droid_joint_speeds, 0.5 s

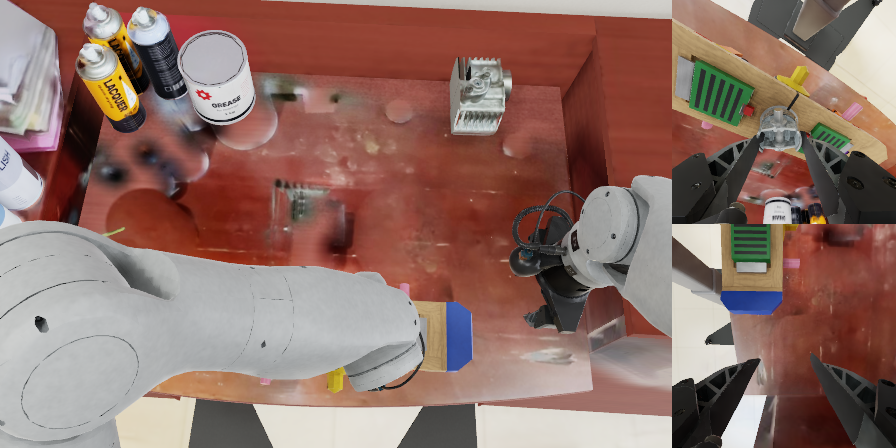R joints -112 65 84 -112 70 -4 45, 352 -263 142, 0 17 -99, 100 0 0, 70. L joints 127 93 -139 -120 -52 23 -42, 296 -3 119, 24 13 -96, -50 87 0, 50. Camera 103 -12 972, 38 2 -93, 6 -100 0

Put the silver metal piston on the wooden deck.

[0.00, 0.00, 0.00, 0.00, 0.00, 0.00, 0.00, 0.14, 0.01, 0.01, 0.01, 0.01, 0.00, -0.01, 0.00, 0.21]
